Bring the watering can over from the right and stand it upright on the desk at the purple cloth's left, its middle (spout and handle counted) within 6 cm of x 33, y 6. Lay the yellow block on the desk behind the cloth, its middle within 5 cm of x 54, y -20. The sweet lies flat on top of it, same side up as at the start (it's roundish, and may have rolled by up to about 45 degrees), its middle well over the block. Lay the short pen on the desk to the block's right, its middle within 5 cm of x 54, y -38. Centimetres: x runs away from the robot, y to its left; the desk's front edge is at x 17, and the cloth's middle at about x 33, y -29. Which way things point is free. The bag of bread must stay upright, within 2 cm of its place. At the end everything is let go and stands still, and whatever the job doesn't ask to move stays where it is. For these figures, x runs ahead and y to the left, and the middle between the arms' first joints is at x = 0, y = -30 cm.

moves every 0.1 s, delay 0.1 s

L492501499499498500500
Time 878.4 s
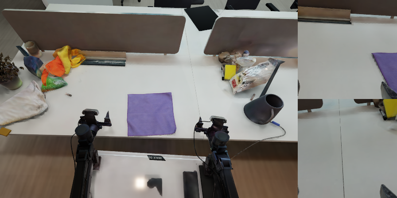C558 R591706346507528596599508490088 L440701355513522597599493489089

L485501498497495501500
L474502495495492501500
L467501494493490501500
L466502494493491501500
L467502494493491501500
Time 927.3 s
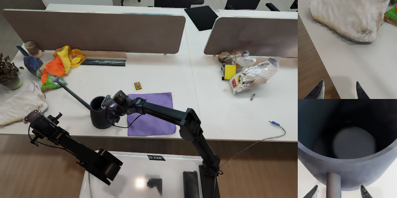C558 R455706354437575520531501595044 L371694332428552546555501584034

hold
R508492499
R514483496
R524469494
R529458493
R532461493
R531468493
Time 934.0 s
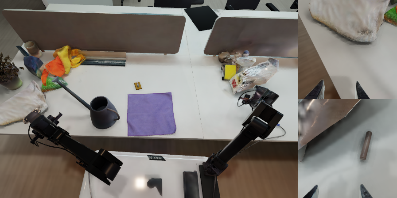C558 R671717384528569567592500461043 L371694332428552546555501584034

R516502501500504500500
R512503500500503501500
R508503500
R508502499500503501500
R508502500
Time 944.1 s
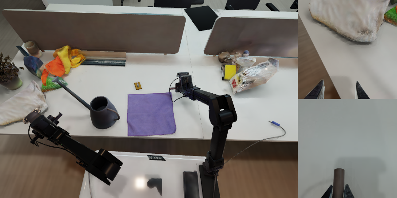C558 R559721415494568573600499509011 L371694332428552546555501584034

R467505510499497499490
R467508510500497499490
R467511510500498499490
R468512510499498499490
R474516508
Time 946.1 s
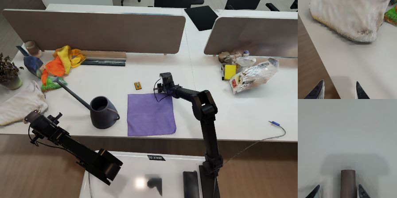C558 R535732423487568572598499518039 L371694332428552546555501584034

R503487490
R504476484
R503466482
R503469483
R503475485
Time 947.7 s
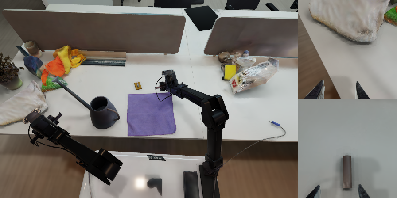C558 R537716413488569572598499517039 L371694332428552546555501584034

hold
hold
hold
hold
hold
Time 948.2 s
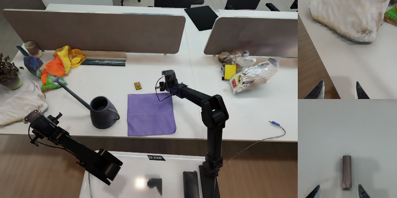C558 R537716413488569572599499517039 L371694332428552546555501584034

hold
hold
hold
hold
hold
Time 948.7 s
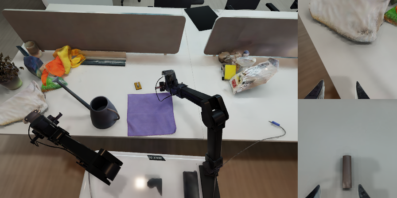C558 R537716413488569572599499517039 L371694332428552546555501584034

done
